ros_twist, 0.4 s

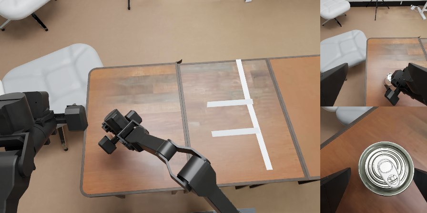R 404 155 58, 44 43 -78, 71 -71 1, 86. L 351 249 398, 77 -1 -63, -2 -100 0, 85. Camera 74 -11 945, 43 -3 -90, -7 -100 -1

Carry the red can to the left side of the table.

right_twist: {linear: {x: -0.082, y: -0.081, z: 0.145}, angular: {x: 0.00, y: 0.00, z: 0.00}}
right_gripper: {position: 0.086}
left_twist: {linear: {x: 0.000, y: 0.000, z: 0.000}, angular: {x: 0.00, y: 0.00, z: 0.00}}
left_gripper: {position: 0.085}
